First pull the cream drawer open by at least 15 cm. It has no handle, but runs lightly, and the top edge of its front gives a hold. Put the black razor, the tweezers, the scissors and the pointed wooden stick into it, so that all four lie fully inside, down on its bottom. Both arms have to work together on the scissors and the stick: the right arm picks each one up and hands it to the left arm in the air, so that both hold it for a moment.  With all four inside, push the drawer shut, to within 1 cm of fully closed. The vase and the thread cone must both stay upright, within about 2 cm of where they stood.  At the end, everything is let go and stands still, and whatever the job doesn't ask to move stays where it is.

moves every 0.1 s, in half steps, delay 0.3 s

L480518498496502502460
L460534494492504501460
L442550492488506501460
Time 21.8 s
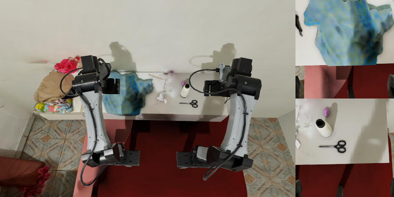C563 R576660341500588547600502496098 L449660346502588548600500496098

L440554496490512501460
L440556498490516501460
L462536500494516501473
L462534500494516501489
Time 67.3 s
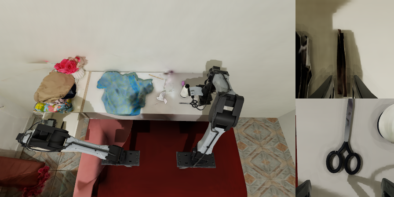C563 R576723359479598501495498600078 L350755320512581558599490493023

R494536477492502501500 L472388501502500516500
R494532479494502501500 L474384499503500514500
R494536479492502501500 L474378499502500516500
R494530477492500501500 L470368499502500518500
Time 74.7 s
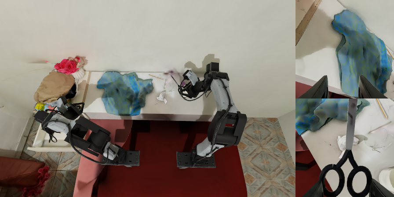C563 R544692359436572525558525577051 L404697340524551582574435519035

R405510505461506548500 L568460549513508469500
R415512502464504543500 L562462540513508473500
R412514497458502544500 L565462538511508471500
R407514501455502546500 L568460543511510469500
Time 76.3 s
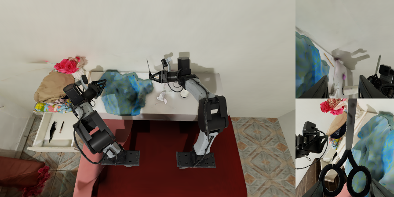C563 R498681376403520513524580554051 L439685372560514579532406492035

R420520500442484518500 L555488535487514469500
R421518502444484515500 L551488533485512470500
R430516501449484511500 L541486530486510477500
R436516502455484508500 L535480530492508481500
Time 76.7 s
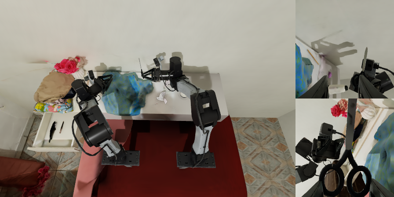C563 R488682377401511506512590542051 L446684377567508574519402493035

R442518498461486506500 L527472529497506488500
R450520497467488505500 L519468528501504490500
R456522496472488503500 L516468526503504494500
R462524496476490502500 L512470523
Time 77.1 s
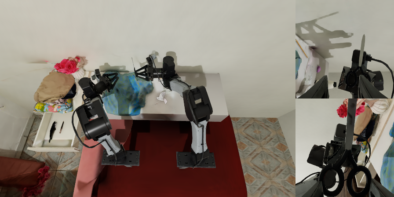C563 R479680380400503500503596526051 L453686381572505569506400501035

R464524495480490500500 L512470521504502498500
R464524495482490500500 L512470521506502499500
R464524495484490502500 L512472521506502499500
R462526494484490502500 L512472521506500499500
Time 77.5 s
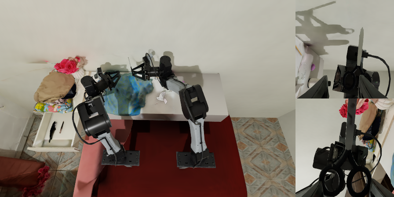C563 R475679381400500497500599517051 L455685383574503567501400504035

R469530493484492498500 L508470517508500501500
R475530490486492499500 L504472517510498503500
R479528490492494499500 L501472514510498503500
R481528490492494499500 L501472514512498505500
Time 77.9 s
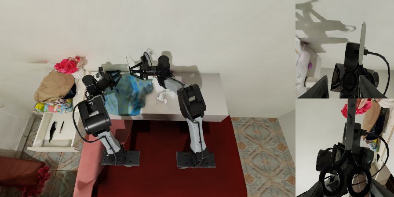C563 R472679382400498495498599512051 L457685384576502565498400506035

R481530490494494497500 L501472514512498505500
R481530490494494497500 L501472514512498505500
R483526490496494498500 L501478512510498503500
R490516495 L501488506
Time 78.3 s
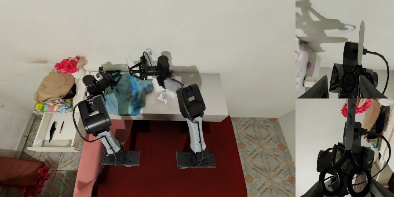C563 R471679382400498495498599511051 L457684385576502565498400505035

R496504498 L500494504
hold
hold
hold
